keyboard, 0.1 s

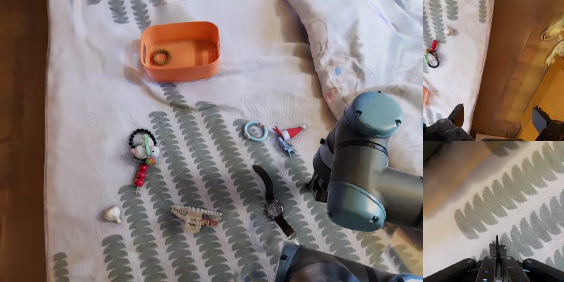R 237 730 227, -1 100 -4, -24 -4 -97, 6. L -383 330 87, -19 88 44, -92 -2 -38, 88. Camera 760, 0 91 42, 100 0 0

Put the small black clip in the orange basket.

R> r8 x6
